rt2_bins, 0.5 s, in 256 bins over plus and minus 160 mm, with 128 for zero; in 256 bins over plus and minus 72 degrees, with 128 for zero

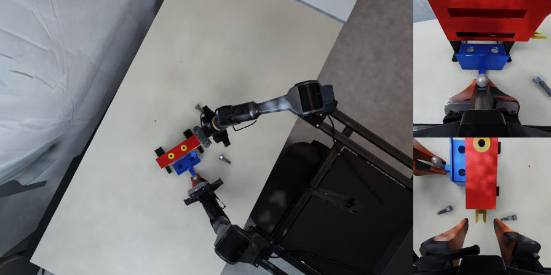R 326 -18 95, 14 22 -97, 85 -53 0, 51. L 297 174 16, 66 -42 -62, -53 -85 0, 16. Camera 297 66 1469, 2 -4 -100, -90 -44 0

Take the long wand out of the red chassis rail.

0 130 131 107 128 128 128 127 139 121 127 128 128 128 255
